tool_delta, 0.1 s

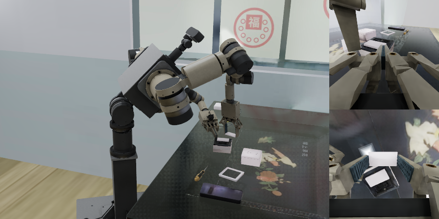R 336 791 1815, 11 98 13, 76 0 -64, 57. L 259 803 1826, 19 28 -94, -98 1 -20, 0. Base. Camera 856, 0 34 94, 100 0 0

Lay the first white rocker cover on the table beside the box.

R508500505499500506489 L497500500500499500500 B500500500
